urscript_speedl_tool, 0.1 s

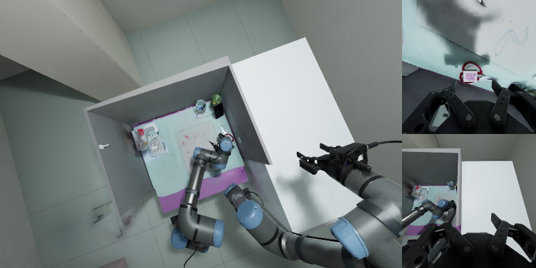R 404 606 -5, -15 88 46, 94 -2 35, 87. L 186 1242 64, 15 98 15, -70 0 72, 88. Camera 1331, -1 100 9, 100 1 0

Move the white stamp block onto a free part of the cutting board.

speedl(in_tool([0.000, 0.000, 0.000, 0.00, 0.00, 0.00]), a=5) # right
rq_move(0) # right
speedl(in_tool([-0.013, -0.012, 0.061, 0.00, 0.00, 0.00]), a=5) # left
rq_move(45) # left
